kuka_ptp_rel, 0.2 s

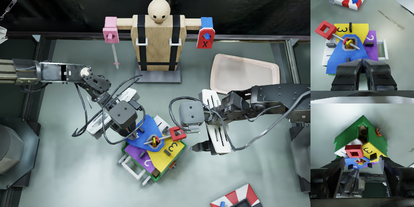R joints -9 -5 32 15 31 -28, 30 -59 138, -7 54 -84, -99 -14 -1, 63. L joints 24 1 37 -55 47 102, 32 87 107, -44 -50 -74, -75 66 1, 0. Camera -176 27 808, 40 0 -92, 2 -100 0

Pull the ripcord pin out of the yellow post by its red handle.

R: PTP_REL {A1 0.04, A2 -0.02, A3 0.02, A4 -0.03, A5 -0.02, A6 0.06}
R: GRIP(63.8)
L: PTP_REL {A1 0.05, A2 0.32, A3 0.25, A4 -0.40, A5 -0.29, A6 0.63}
